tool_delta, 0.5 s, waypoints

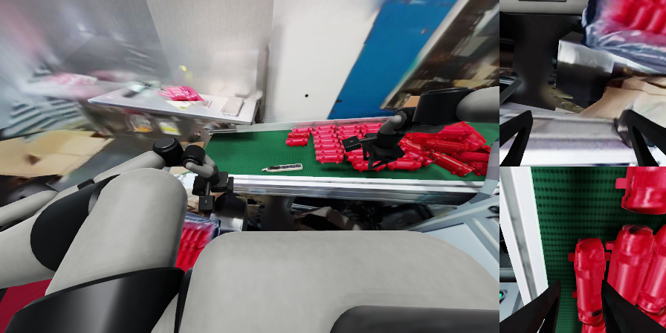R 420 343 350, 16 99 6, 14 -8 99, 38. L -122 451 289, 3 100 0, -100 3 -3, 89. Base. Camera 428, 0 72 69, 100 0 0

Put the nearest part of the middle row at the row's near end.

R497500518501499501501 B500500500
